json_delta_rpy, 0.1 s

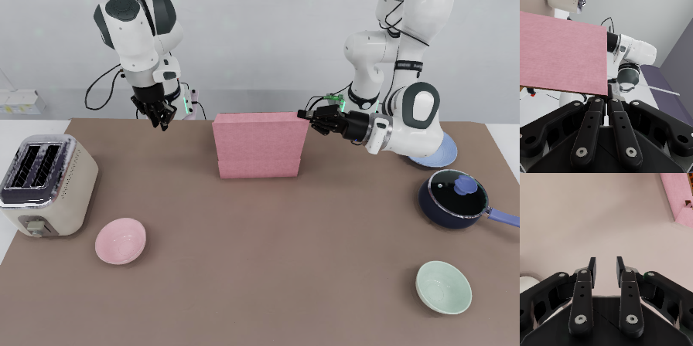R 385 -313 202, 1 -1 -100, 44 90 -1, 28. L 439 84 303, -20 -98 8, 30 2 95, 4. Camera 1052 -32 900, -58 1 -81, 0 100 2

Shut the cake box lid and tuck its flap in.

{"left": {"position": {"x": -8.1, "y": -0.5, "z": -3.5}, "rotation": {"roll": 0.2, "pitch": -4.1, "yaw": -0.1}, "grip": 0.00}}
